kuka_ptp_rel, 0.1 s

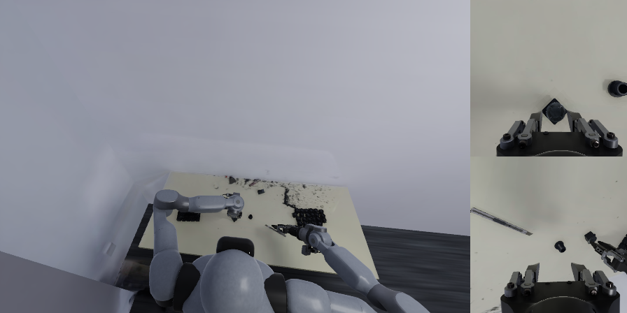R joints 27 -5 -86 122 -80 26 1, 381 -236 151, 44 56 -70, -33 83 45, 49. L joints -16 -65 72 -95 -151 15 -72, 451 16 44, 17 -1 -99, -5 -100 0, 37. Camera -71 4 1266, 65 4 -76, 9 -99 3

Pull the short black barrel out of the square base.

R: GRIP(49.7)
L: PTP_REL {A1 0.22, A2 -0.06, A3 0.14, A4 0.20, A5 0.23, A6 -0.02, A7 0.21}
L: GRIP(36.2)
